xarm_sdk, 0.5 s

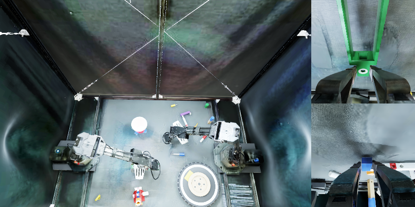R 160 -203 19, 18 -48 -86, 94 35 0, 18. L -70 147 54, 0 40 -92, -100 -1 -1, 19. Camera -213 27 1238, 44 -1 -90, 1 -100 2
right.set_servo_cartesian([160.1, -203.1, 19.3, 179.7, 30.6, 110.2])
right.set_gripper_position(234)
left.set_servo_cartesian([-69.7, 147.3, 53.8, -179.5, 23.7, -89.1])
left.set_gripper_position(256)

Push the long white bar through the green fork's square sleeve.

right.set_servo_cartesian([144.0, -203.8, 20.6, 179.6, 29.7, 110.7])
right.set_gripper_position(0)
left.set_servo_cartesian([-81.7, 120.4, 14.7, -180.0, 22.5, -89.9])
left.set_gripper_position(0)
